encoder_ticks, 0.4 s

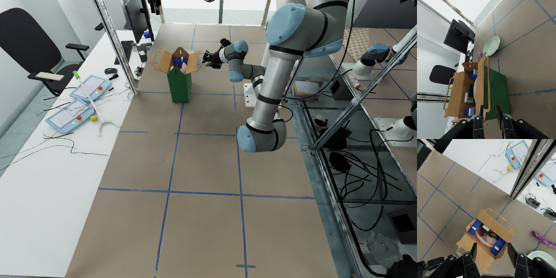R joints 69 -6 64 -117 141 2, 717 -45 552, 1 22 -97, 58 -80 -17, 64. L joints -23 -113 -124 -119 -74 29, 430 69 319, 60 -51 -61, -70 2 -71, 29. Camera 388 1115 996, 1 -56 -83, -100 -3 1
2835,1977,2776,721,3652,2066,64,1784,767,636,696,1203,2380,29

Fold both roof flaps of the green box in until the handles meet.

2825,1932,2653,910,3744,1885,64,1784,767,636,696,1203,2380,29
